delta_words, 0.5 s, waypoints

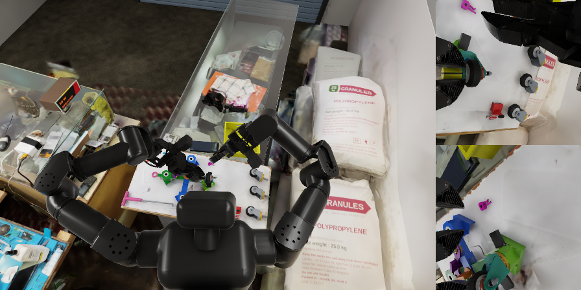R 10 1001 584, -54 84 8, -52 -26 -81, 29. L -45 990 486, 71 70 -12, 6 -23 -97, 15. Camera 1091, 2 84 55, 100 -3 0

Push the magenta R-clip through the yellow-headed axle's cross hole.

R left 9 down 43 away 16 tipaway 14 ccw 21 tipright 6 close 1 L right 0 close 15
